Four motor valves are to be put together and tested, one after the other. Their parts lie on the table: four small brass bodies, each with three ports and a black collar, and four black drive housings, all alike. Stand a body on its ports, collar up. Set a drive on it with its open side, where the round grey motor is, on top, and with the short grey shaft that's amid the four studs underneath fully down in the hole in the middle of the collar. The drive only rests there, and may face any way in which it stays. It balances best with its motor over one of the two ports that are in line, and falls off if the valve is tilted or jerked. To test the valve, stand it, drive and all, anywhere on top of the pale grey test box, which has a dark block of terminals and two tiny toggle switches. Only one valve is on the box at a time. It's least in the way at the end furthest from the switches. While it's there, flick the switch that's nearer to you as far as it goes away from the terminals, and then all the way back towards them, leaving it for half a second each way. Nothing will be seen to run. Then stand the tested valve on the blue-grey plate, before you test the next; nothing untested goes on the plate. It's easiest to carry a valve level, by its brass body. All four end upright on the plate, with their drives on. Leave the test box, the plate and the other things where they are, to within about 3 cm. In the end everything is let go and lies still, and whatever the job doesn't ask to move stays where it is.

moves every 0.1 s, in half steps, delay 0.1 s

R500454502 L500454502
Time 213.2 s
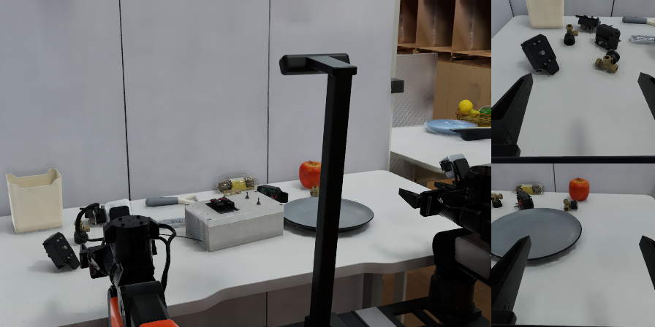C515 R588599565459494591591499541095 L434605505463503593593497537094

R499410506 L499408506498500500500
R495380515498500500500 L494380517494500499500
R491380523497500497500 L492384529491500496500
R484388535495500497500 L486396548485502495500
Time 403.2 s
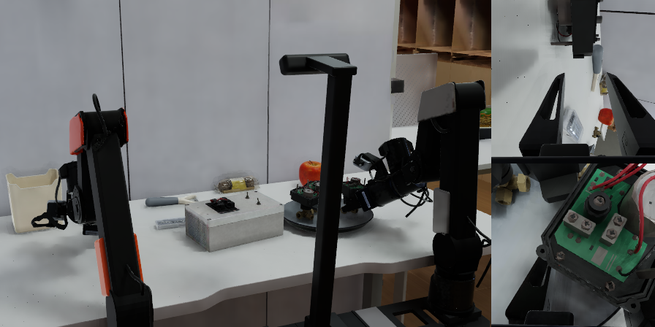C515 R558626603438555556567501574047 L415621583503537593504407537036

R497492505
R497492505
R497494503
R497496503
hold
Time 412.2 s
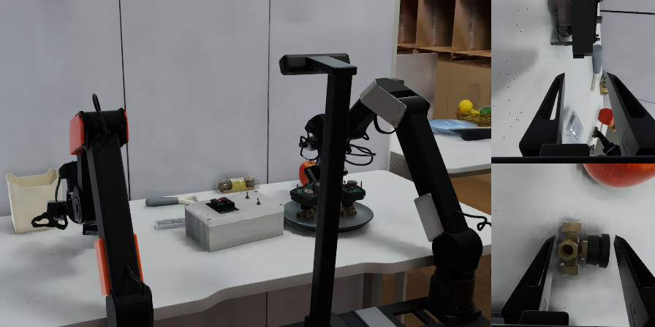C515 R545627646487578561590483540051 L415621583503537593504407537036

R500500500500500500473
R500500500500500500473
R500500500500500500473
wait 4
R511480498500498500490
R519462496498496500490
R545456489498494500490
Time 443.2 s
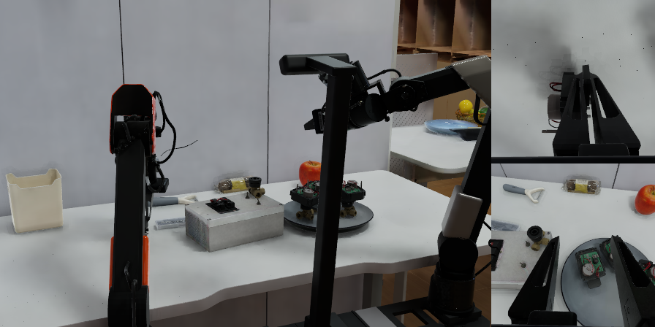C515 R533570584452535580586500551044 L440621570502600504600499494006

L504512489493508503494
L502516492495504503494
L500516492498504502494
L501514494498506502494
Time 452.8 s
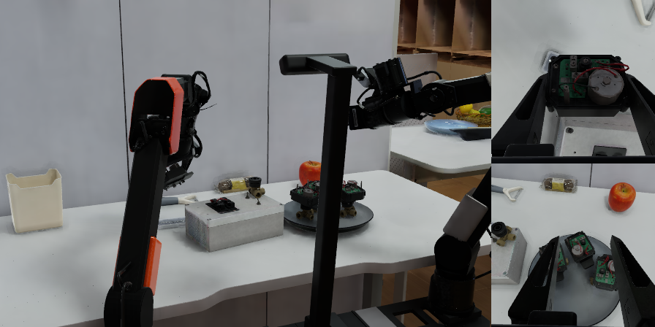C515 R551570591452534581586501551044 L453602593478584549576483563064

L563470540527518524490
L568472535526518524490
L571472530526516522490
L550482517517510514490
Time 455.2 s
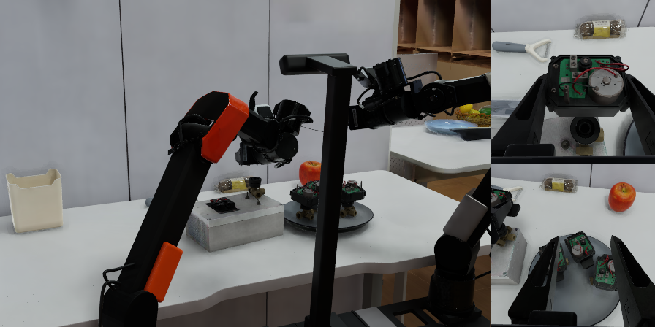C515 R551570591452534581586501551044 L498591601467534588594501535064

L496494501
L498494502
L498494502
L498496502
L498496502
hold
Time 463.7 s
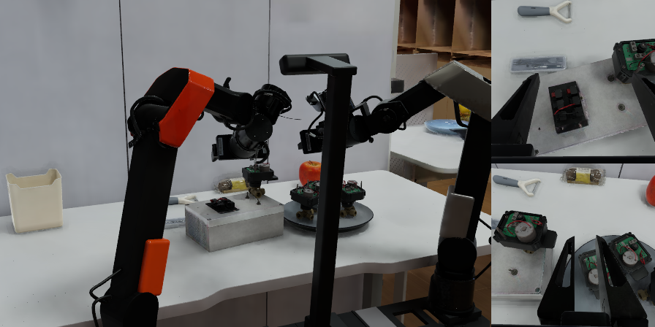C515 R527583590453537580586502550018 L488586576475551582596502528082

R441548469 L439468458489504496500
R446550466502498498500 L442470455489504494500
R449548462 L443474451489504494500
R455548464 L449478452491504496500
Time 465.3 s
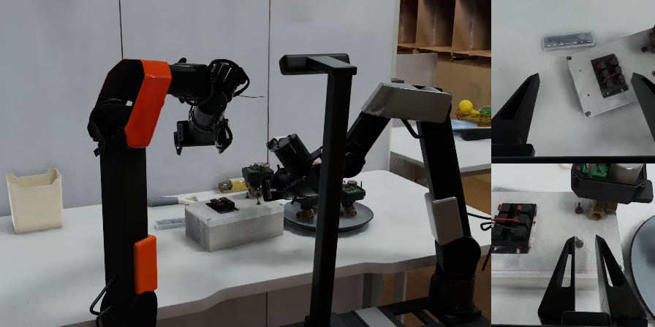C515 R506604574452535580586500551018 L471579562484564575598500521082

R497500497
hold
hold
R492510509
R486520517
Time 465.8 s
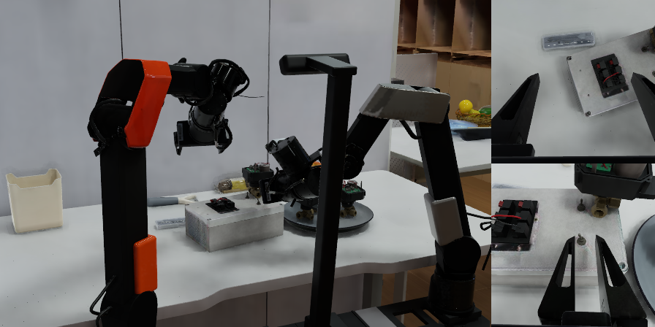C515 R505605574452535580586500551018 L471579562484564575598500521082

R485528523
R488530528
R491522523497504505500
R494516517494508511500
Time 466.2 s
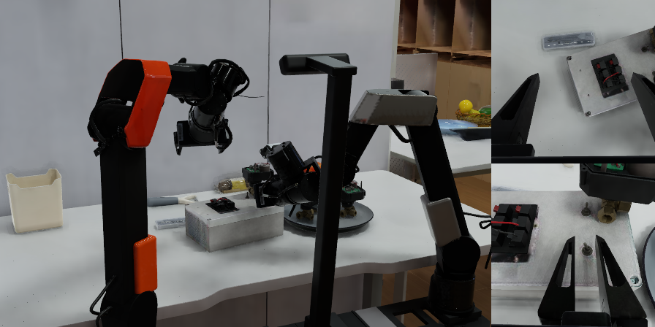C515 R502609577451534580586502551018 L471579562484564575598500521082

R502508511493506513500
R508502510493506513500
R516500512494504509500
R518500512
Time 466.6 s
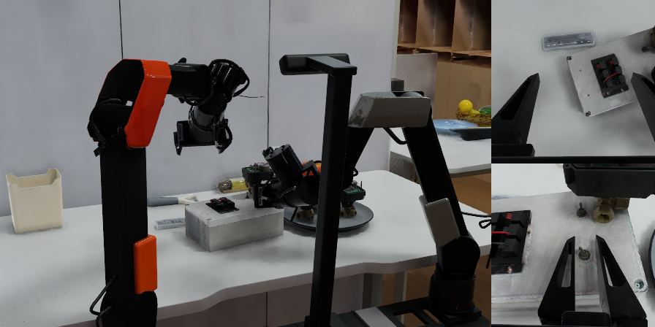C515 R502611580452534581588511547018 L471579562484564575598500521082

R516496510
R514498509
R511500506
R509500506
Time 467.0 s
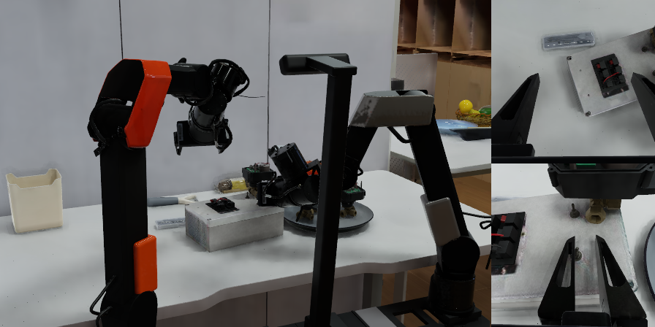C515 R504610580451534580587513548018 L471579562484564575598500521082

R503500503504500493500
R498500500507498487500
R495502497509496486500
R491502494509496486500
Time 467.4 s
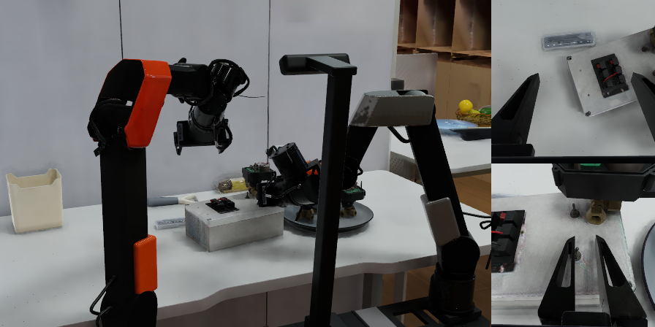C515 R504610580451534580587508549018 L471579562484564575598500521082

R489504494507496487500
R491502494503498495500
R497500497
hold
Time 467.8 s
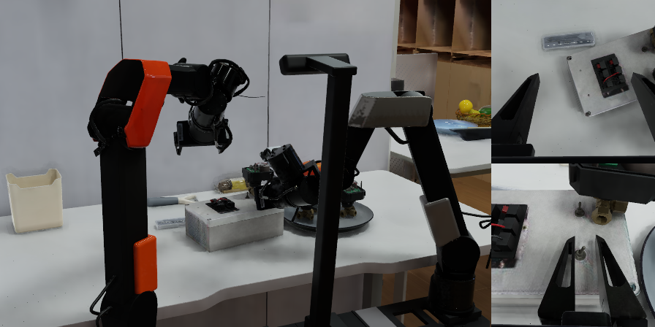C515 R502611580452534581586500551018 L471579562484564575598500521082

hold
R493500496507494487500
R488500491513490478500
R482500488510492484500
R480502488504496493500
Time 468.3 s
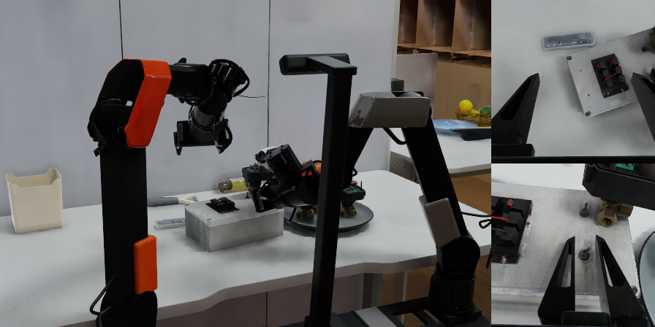C515 R501610579452534581584491553018 L471579562484564575598500521082

R484500490
R488500491
R491500494
R493502494
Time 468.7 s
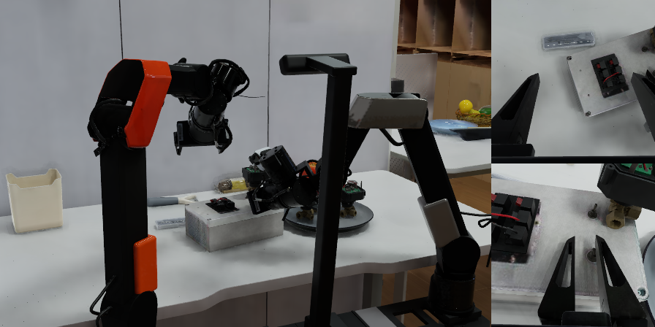C515 R499611578453534582583486553018 L471579562484564575598500521082

R498500498494500507500
R504500501491502512500
R507500504491504514500
R511500506491504514500
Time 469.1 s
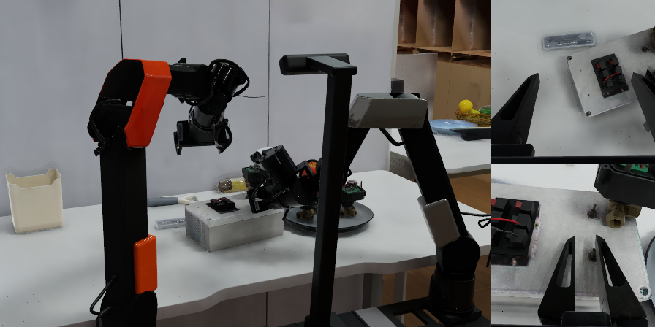C515 R499611578453534581585493552018 L471579562484564575598500521082

R513498507494504511500
R509496506497502505500
R503498503
hold
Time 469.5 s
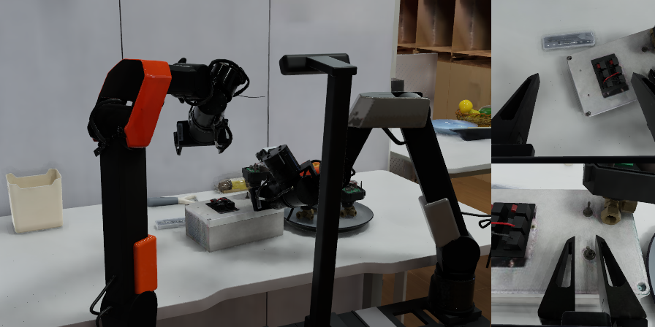C515 R501611578452534581586499551018 L471579562484564575598500521082

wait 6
R511484486
R523468470
R506460471498490489500
R484464480497480477500
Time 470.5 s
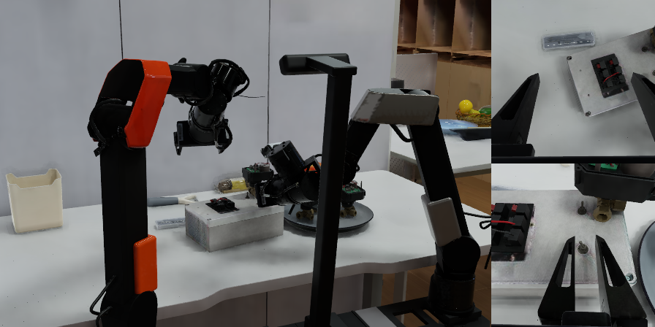C515 R503607576452536580586499552018 L471579562484564575598500521082

R472466496495478474500
R474468507493478474500
R479466510493476474500
R483464511493474476500
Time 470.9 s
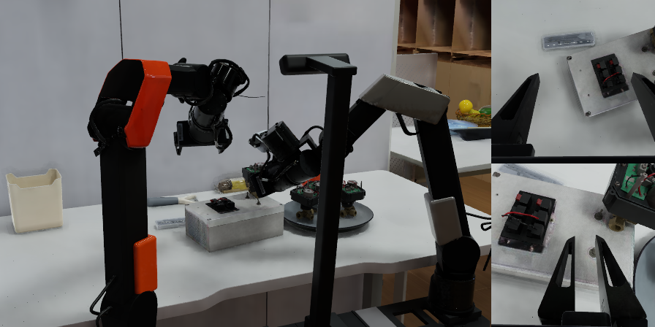C515 R499603574448549570574486566018 L471579562484564575598500521082

R490462508493474478500
R494460507491474477500
R501460504490474479500
R507458504490472481500
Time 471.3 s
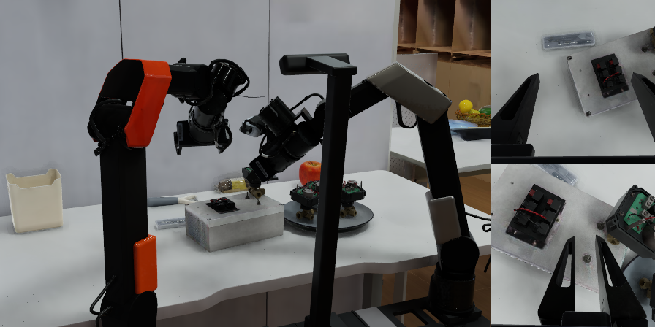C515 R497597575445562555556479580018 L471579562484564575598500521082

R516462503490470481500
R522462503489472483500
R526468502489472485500
R531472500486468487500
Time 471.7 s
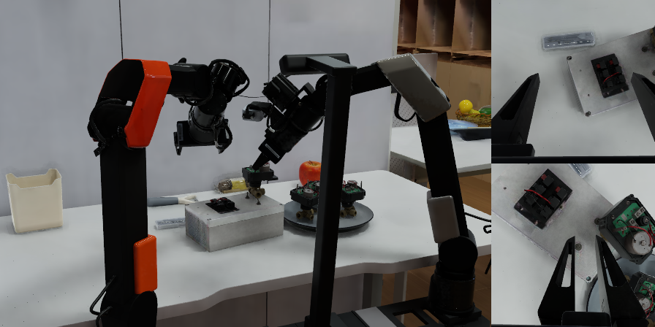C515 R501591574443574537534480592018 L471579562484564575598500521082

R534478503486468491500
R536482506485470493500
R535492508485470495500
R533498509486468499500
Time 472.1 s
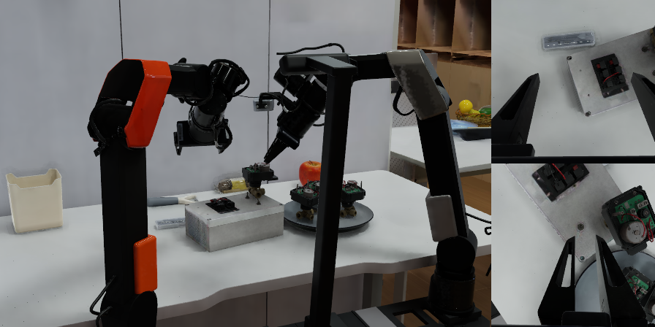C515 R507587573442580515509488599018 L471579562484564575598500521082

R533508517485470505500
R531518525482472506500
R531528535483474513500
R530536541484476517500
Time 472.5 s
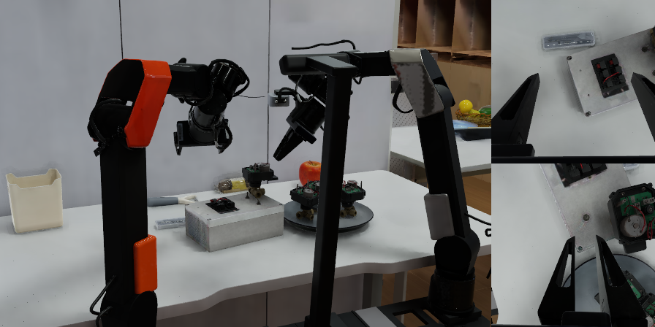C515 R513587576436577492485498599018 L471579562484564575598500521082

R528538549487480522517
R523534552488484526517
R508540559491488525525
R497544561493494521516
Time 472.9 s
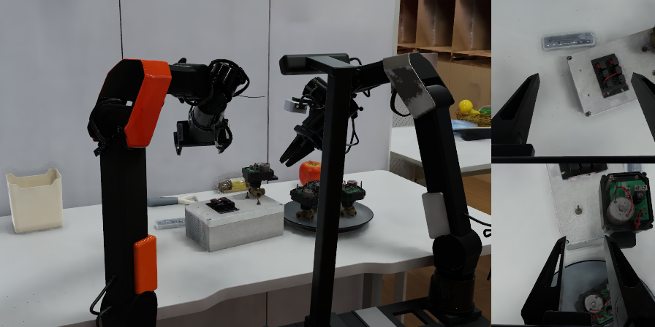C515 R517592584426563475469501595036 L471579562484564575598500521082

R491542551495496515509
R485538533496498507516
R477532520499498504515
R477528509500498502509
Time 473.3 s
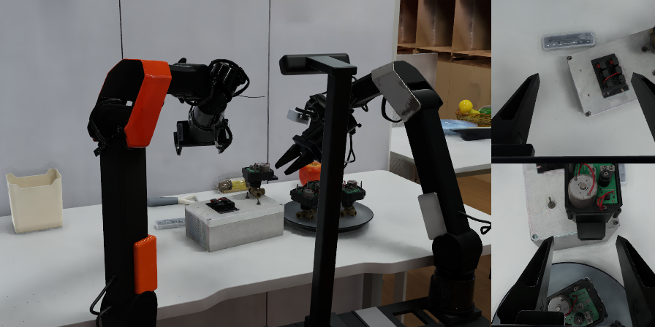C515 R515599593421555472467499594058 L471579562484564575598500521082

R481524504
R483520504
R485516503500498502500
R487516503
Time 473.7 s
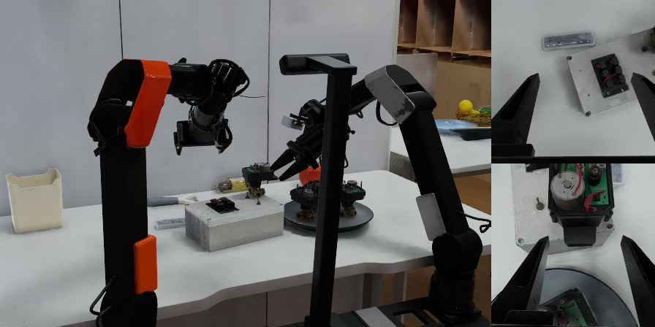C515 R512602595421554472466499594063 L471579562484564575598500521082

R487516501
R487516501
R487514501
R494510501
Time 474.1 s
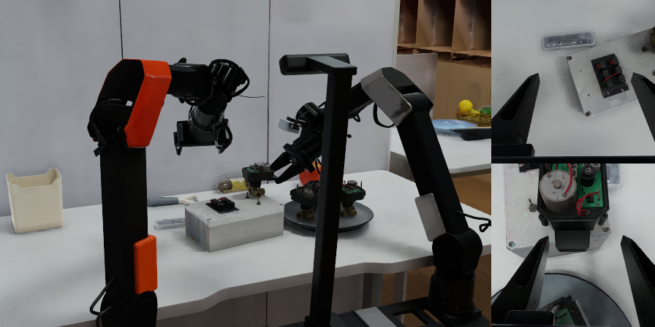C515 R510604596420553472466499594063 L471579562484564575598500521082

R496506499
R496504499
R496504499
R498504500
R498504500
hold
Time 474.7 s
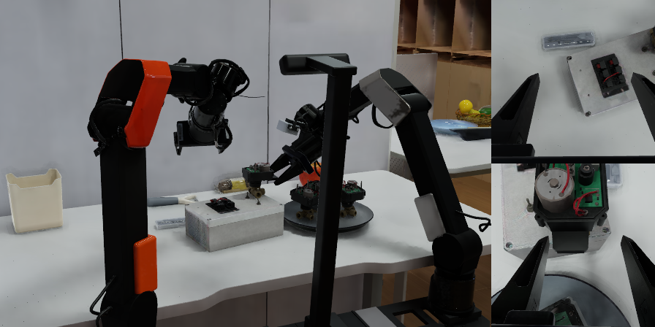C515 R510605596420553471466499594063 L471579562484564575598500521082

hold
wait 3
R485508495
R473516490
R478516489
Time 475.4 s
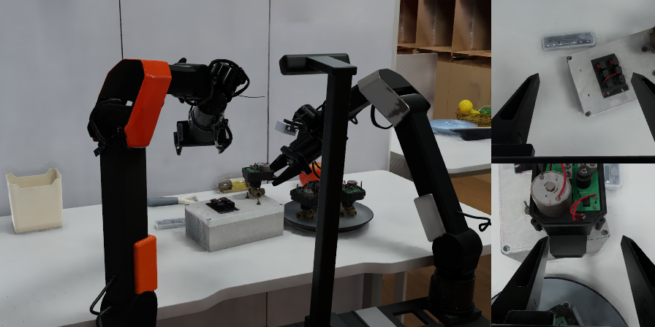C515 R508606595420553472466499594063 L471579562484564575598500521082

R484518490498498500500
R483516492
R483516492
R484514490
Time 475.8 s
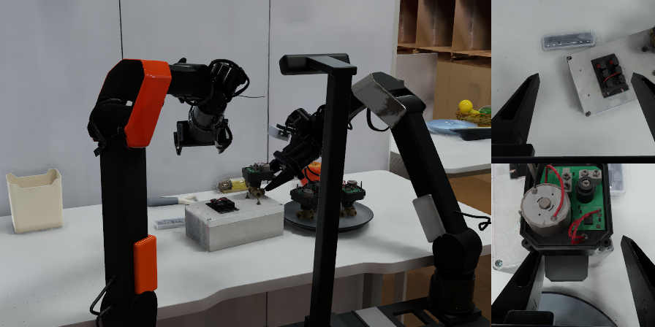C515 R504609594420553471465499594063 L471579562484564575598500521082

R491508494
R493508496
R493508496
R489510496
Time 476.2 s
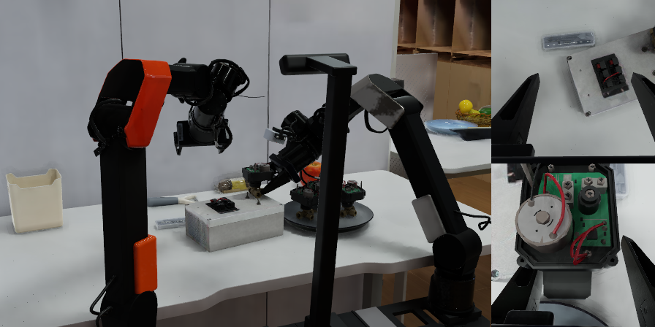C515 R502610593420553471465499594063 L471579562484564575598500521082

R489510494
R493508494
R498506498500498500487
R500504500500498500488
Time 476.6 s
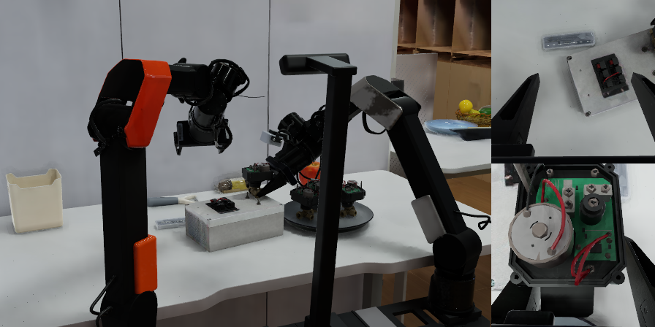C515 R500611592420553470465499594060 L471579562484564575598500521082

R502502500500500500492
hold
hold
hold
R500500500500500500483
